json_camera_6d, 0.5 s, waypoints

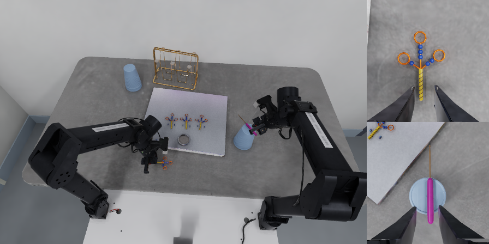R 282 13 832, -25 17 95, 87 -39 29, 23. L -115 155 882, 23 57 79, -4 82 -58, 20. Camera 853, 2 -57 -82
{"right": {"position": [0.282, 0.013, 0.832], "rotation": [-0.426, -0.903, 0.051, 0.871, -0.394, 0.294], "gripper": 0.023}, "left": {"position": [-0.115, 0.155, 0.882], "rotation": [0.972, -0.101, -0.211, -0.041, 0.816, -0.576], "gripper": 0.020}}

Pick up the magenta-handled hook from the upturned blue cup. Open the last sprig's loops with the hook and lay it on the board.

{"right": {"position": [0.272, 0.019, 0.886], "rotation": [-0.433, -0.900, 0.047, 0.866, -0.401, 0.298], "gripper": 0.024}, "left": {"position": [-0.116, 0.166, 0.907], "rotation": [0.972, -0.101, -0.210, -0.040, 0.816, -0.576], "gripper": 0.020}}
